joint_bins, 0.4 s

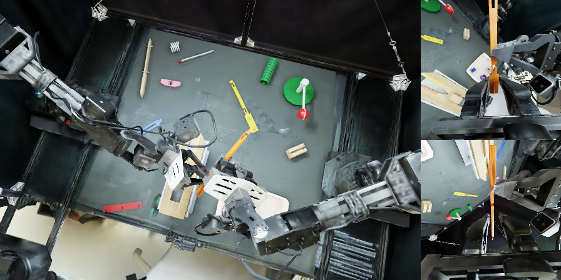R joints 34 7 -7 -50 89 -40, -84 -43 311, 64 44 -64, 3 81 58, 21. L joints -22 -4 16 37 31 -96, -128 -11 276, 0 -81 -58, -65 -44 62, 23. Camera -204 -40 936, 24 7 -97, 26 -97 0

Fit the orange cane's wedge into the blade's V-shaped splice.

128 128 128 128 128 128 82 128 128 128 128 128 128 0
